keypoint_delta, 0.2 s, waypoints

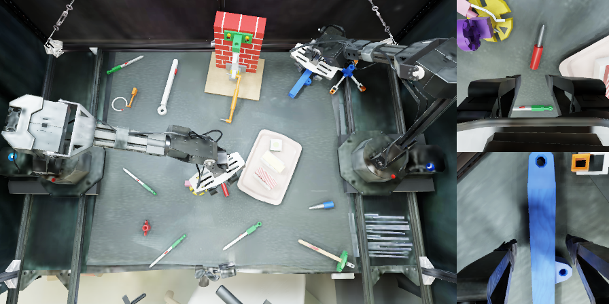R 288 863 493, 14 97 20, 82 0 -58, 45. L -6 808 85, 12 97 -22, 86 1 51, 29. Camera 877, 1 97 23, 100 -1 0

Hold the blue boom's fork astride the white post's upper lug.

R502501500538500473465499524 L500500500504500502496500498
